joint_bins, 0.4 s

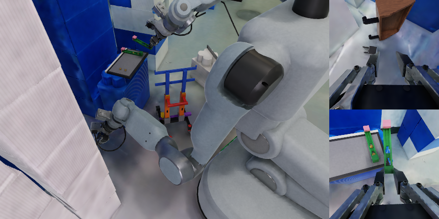R joints 36 69 -80 98 137 -14 64, 598 -2 433, 63 2 -78, 22 -97 14, 18. L joints 56 -73 -27 -77 -65 22 -58, 512 434 111, 39 42 -82, 81 -58 9, 33. Camera -143 566 1000, 50 -44 -75, -66 -75 0

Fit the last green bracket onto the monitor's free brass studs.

128 144 136 120 133 130 132 0 97 128 126 173 122 122 120 86
